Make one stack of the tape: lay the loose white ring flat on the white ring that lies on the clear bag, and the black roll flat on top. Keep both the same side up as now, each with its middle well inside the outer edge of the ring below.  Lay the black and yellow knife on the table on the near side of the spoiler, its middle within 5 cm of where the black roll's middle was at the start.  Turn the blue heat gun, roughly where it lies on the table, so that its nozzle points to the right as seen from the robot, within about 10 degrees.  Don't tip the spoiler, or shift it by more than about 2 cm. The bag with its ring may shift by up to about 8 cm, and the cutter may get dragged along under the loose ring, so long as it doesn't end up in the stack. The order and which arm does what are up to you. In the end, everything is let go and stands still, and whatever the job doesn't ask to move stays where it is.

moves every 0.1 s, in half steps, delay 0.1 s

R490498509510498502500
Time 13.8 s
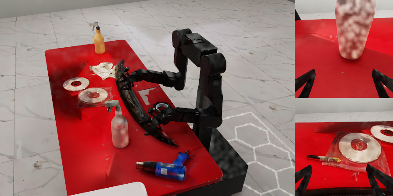C534 R447775694410533470469501595099e552789743 L490781582414538467465503594099e603789613

R482498519519496500500
R463488542535496504500
R449482554547494506500
R441484557553492506500
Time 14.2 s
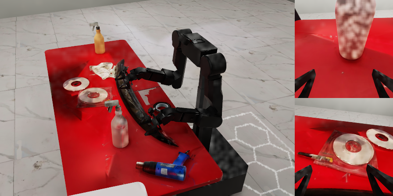C534 R442773701410537475466480592099e546786750 L490781582414538467465503594099e603789613

R440486559556492505500
R440494559556492503500
R440496561558492504500
R439504563558492504500
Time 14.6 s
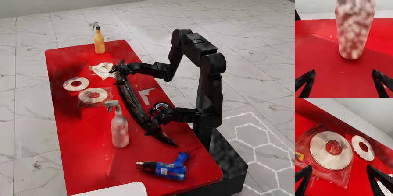C534 R429770714410541487462440570099e531776766 L490781582414538467465503594099e603789613

R438508565556492503500
R440514565556492503500
R440516565558492504500
R438522565557494501500
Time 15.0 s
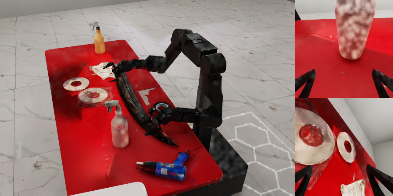C534 R419771724408540496462417541099e522766775 L490781582414538467465503594099e603789613

R436526566557494501500
R427534561551494501500
R421544559544496501500
R427550542524500498500
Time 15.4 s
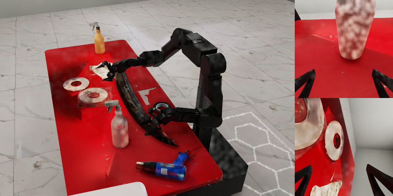C534 R405776734407536504465407506099e513757779 L490781582414538467465503594099e603789613

R437554526508504495500
R453544517503506497500
R468538501
R488528493
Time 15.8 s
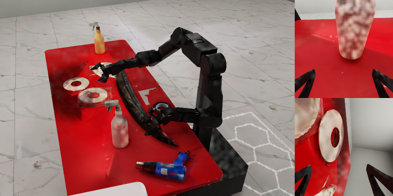C534 R396782739407536507464407503099e507754776 L490781582414538467465503594099e603789613

R495514496
R497504497
R498502495
R498502495
R498502495
R498502495
R498502495
R498502495
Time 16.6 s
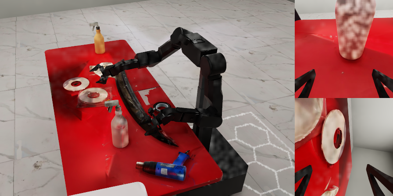C534 R395784739407537508463407503099e506755775 L490781582414538467465503594099e603789613

R499504496
R499502496
hold
hold
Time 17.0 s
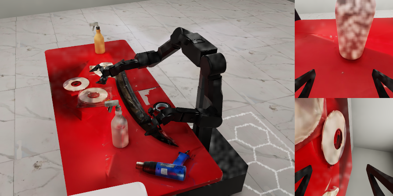C534 R395784738407537508463407503099e505755773 L490781582414538467465503594099e603789613

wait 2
R487508500
R474516501
R464524504
R464530506
R471528509
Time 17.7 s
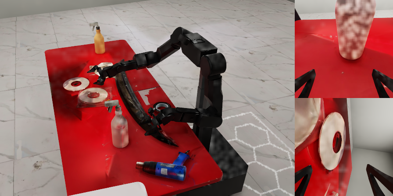C534 R389787738407536507464407503099e502755770 L490781582414538467465503594099e603789613

R480524510
R490512509
R498506506
hold
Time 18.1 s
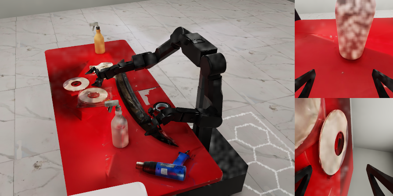C534 R386789739407537508463407504099e499754767 L490781582414538467465503594099e603789613

hold
R490504503
R482506502
R473506503
R471504504
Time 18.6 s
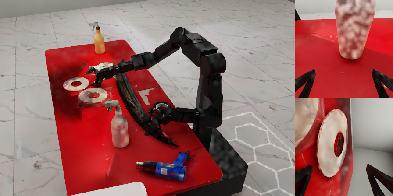C534 R383790739407536507464407503099e497753765 L490781582414538467465503594099e603789613

R469504508
R469504510
R469506508
R470506506
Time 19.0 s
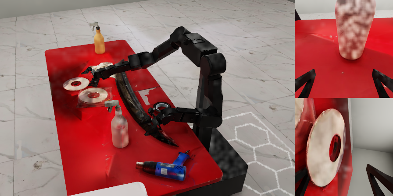C534 R376789739407536507464407503099e492750760 L490781582414538467465503594099e603789613

R474506508
R476506508
R487506508
R495508507
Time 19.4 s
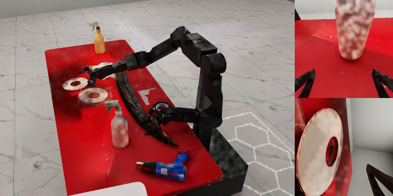C534 R372790740407537508464407504099e488748756 L490781582414538467465503594099e603789613

R501506504
hold
hold
hold
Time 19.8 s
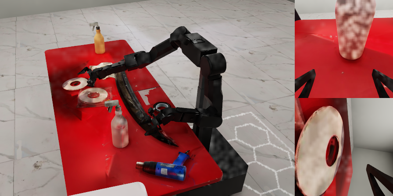C534 R372790740407537508463407504099e487747756 L490781582414538467465503594099e603789613

R502496501500500500460
R502492501500500500460
R499486502500498500460
R499482502500500500460
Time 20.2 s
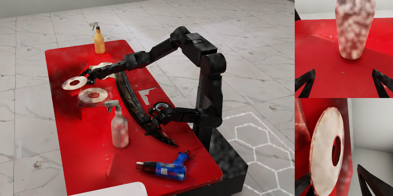C534 R372790739408538507462408503041e487747756 L490781582414538467465503594099e603789613

R500478506499500502460
R499474508499500504467
R499476515501502503487
R502482518
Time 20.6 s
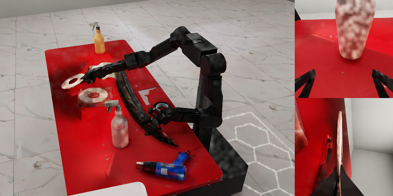C534 R372787738408538507463407503003e487747757 L490781582414538467465503594099e603789613

R507474515
R511462517
R531440507499494504498
R551428499499486504498
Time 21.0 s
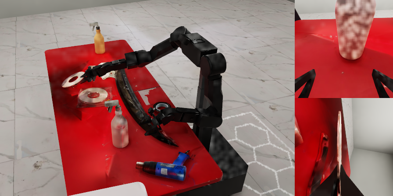C534 R374782737408540506460408502003e490746762 L490781582414538467465503594099e603789613

R564440481500466506498
R567458461499448508498
R573484452501444504498
R574502454502444501498
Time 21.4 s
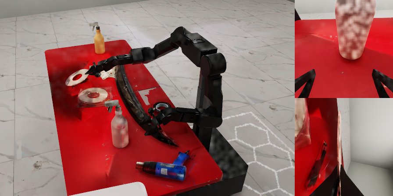C534 R387774730410537477464407492003e497745774 L490781582414538467465503594099e603789613

R573506452502444501498
R571506458504446501498
R567510463504450499498
R561514467504454499498
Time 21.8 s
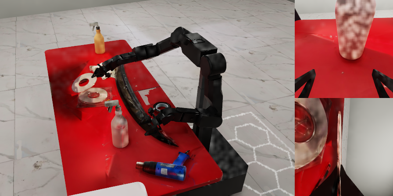C534 R401775717429536440472407477003e502742782 L490781582414538467465503594099e603789613

R552528474502468501498
R545542482503480499498
R538550490503490497498
R523542496
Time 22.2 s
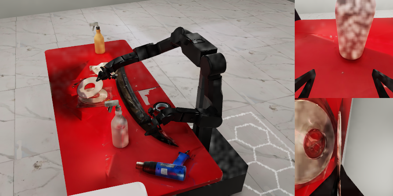C534 R408780713437537431476407473003e503742783 L490781582414538467465503594099e603789613

R513524500
R510514497
R508510503
R507510505
